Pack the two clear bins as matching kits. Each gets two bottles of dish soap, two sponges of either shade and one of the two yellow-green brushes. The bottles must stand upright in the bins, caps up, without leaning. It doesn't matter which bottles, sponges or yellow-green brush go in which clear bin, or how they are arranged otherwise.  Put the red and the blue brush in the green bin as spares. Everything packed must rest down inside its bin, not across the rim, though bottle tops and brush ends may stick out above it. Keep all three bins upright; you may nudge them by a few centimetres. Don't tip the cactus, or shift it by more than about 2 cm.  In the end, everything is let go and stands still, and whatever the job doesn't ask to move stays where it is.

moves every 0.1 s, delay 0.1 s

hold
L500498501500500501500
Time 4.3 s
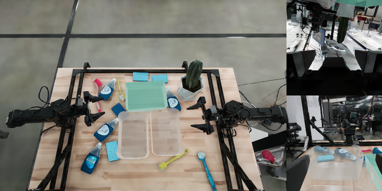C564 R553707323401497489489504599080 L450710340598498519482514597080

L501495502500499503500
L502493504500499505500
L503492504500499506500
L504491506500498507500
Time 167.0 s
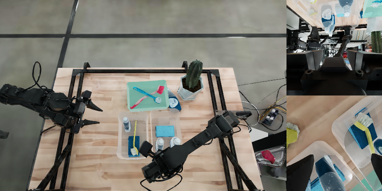C564 R511727281475594525418466546069 L453688317588547488515497599049

R514520489506492493500
R514521491506493492500
R515522489506493492500
R510514493504495495500
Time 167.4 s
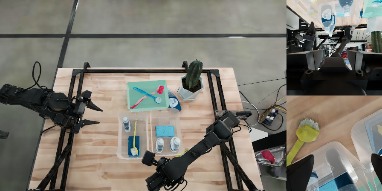C564 R516735276481594529411471535069 L453688317588547488515497599049

R507512496503496497500
R506512497503497498500
R505512497503498498500
R504510497502498498500
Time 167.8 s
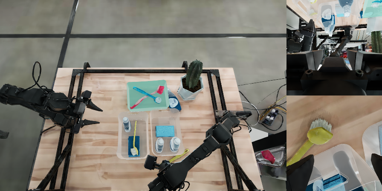C564 R520741274485593533407475527069 L453688317588547488515497599049

R503508498501498498500
R503506499
R503505498501499499500
R502505498501499499500
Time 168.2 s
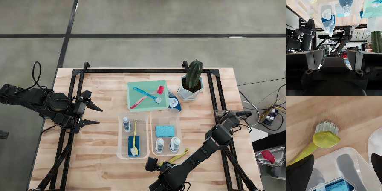C564 R521743273486593535406476525069 L453688317588547488515497599049

R502504498501499499500
R502505499501499499500
R501504499
R501502500
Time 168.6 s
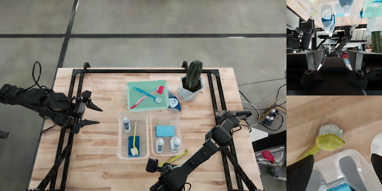C564 R522745273487592536405477523069 L453688317588547488515497599049

hold
hold
hold
hold
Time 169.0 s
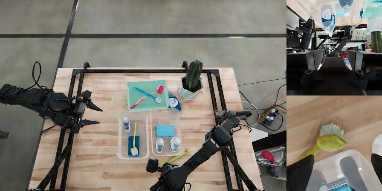C564 R522746273487592536405477523069 L453688317588547488515497599049

R502508498501498499500
R504516497502498498500
R505518498502498498500
R503512499
R501510499
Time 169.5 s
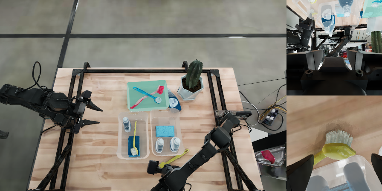C564 R524751272488592537404479520069 L453688317588547488515497599049

R501510499
R502509500501499499500
R501507501
R500506501
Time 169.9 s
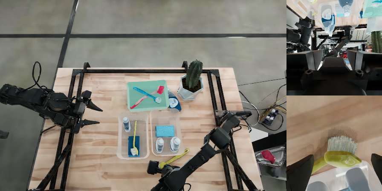C564 R524754272488592538404479520069 L453688317588547488515497599049

R501506501
R501506501
R501505500
R500504500
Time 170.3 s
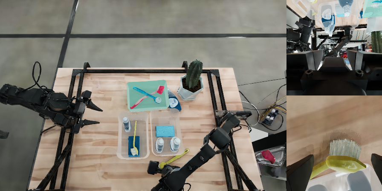C564 R524756272488592538404479520069 L453688317588547488515497599049

R500503500500500500460
R501503500500500500460
R501501500500500500460
R501501500500500500460
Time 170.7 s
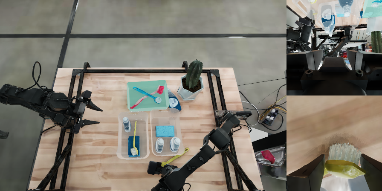C564 R524757272488592538404479520041 L453688317588547488515497599049

R500500501500500500460
R500500500500500499460
hold
hold
